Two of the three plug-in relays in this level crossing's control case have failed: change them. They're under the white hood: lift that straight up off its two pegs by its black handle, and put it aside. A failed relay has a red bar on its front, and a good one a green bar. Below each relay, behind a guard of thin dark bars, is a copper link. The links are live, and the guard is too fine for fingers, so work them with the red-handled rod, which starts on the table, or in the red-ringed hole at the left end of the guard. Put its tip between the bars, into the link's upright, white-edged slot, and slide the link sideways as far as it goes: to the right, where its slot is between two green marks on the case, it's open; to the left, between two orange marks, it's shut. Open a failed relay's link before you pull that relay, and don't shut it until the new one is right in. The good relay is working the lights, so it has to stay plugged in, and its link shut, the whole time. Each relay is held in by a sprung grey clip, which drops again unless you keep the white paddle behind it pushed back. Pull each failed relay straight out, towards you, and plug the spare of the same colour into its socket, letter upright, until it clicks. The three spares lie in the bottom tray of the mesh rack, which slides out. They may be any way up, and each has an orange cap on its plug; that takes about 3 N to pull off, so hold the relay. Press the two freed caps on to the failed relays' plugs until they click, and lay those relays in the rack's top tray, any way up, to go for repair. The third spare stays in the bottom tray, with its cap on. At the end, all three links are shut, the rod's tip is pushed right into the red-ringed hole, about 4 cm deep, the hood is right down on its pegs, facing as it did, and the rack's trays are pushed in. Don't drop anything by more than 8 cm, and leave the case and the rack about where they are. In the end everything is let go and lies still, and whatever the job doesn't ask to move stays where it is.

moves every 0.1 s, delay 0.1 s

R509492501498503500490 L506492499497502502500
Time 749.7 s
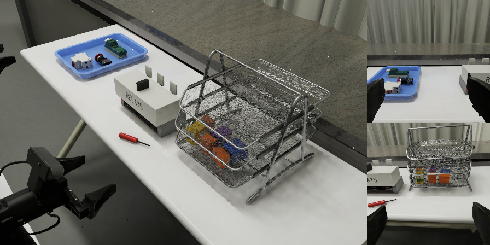C537 R458631378570513570571504429100 L372621491576497564564500424100

R518484501495506499490 L512484498493505504500
R527477504494508498482 L521474498490507507490
R532470507494508496486 L528466498487508508490
R528473507495506496493 L525471499488507506495
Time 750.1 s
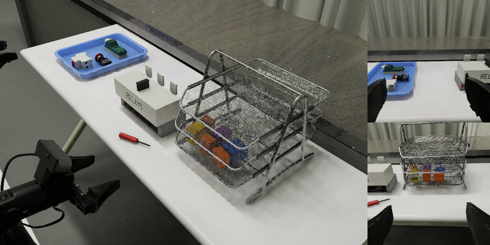C537 R463629378573519566567502425082 L375617491579507560561499420093

R530477509495505497486 L529474500489506506494
R532480511495505497487 L533477501488506507494
R531482511496504497493 L532477501489505507500
R533484512496503497486 L535479501490504507493
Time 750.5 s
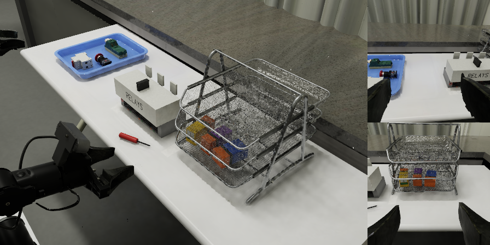C537 R472625381576523560562496422067 L385609491582523552555493417085

R535488513496502498487 L538481502491503508493
R536489514496502498493 L539482502492502507500
R536492514497501499486 L540485502493501507493
R537495514498500499487 L541487502494501507494
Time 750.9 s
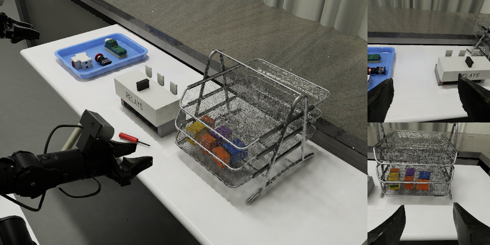C537 R482624385578529556560491421051 L397605492581537546553489416076

R537497515499499500493 L542489501494501508500
R526495512 L528490501497501505500
R526498511501499500487 L528494499498500505494
R529503510501499501487 L532493498498500505494
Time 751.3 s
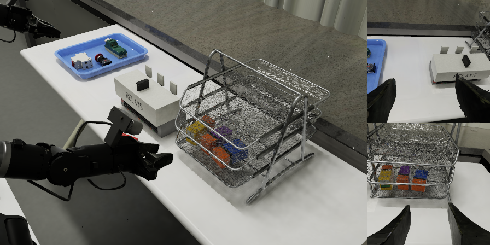C537 R492628389576534555561489422038 L411606493577549542553488416071

R535506512501499501493 L538493498497500506500
R526501509 L527492499498499504500
R526503508502499500487 L525494497499499503494
R529507507502499502487 L528496495499498504494
